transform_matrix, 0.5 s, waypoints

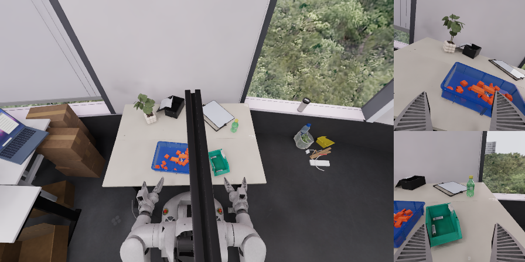R 356 -267 191, 93 -2 -37, -2 -100 0, 119. L 348 258 179, 92 -1 -39, 12 -94 31, 119. Camera -92 4 1378, 57 -2 -82, -1 -100 2
right matrix: 0.369 -0.019 0.929 0.356 -0.007 -1.000 -0.018 -0.267 0.930 0.000 -0.369 0.191; gripper: 0.119
left matrix: 0.375 0.117 0.919 0.348 0.330 -0.944 -0.014 0.258 0.866 0.309 -0.393 0.179; gripper: 0.119

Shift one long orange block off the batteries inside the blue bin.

left matrix: 0.478 -0.137 0.868 0.390 0.127 -0.967 -0.222 0.238 0.869 0.217 -0.445 0.169; gripper: 0.044
